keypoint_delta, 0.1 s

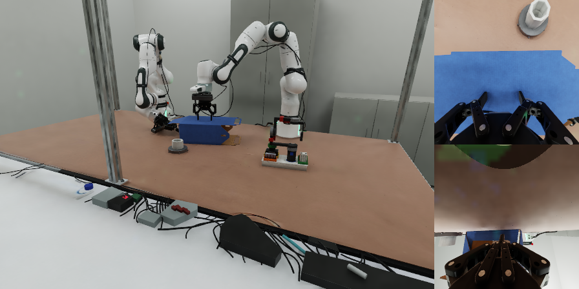R -262 458 1653, 84 41 -35, 38 -1 92, 0. L -77 360 1546, -1 100 -1, -99 -1 14, 81. Camera 487, 0 32 95, 100 0 0

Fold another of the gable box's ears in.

R510488556491502486490502476 L500507498506501501497499499
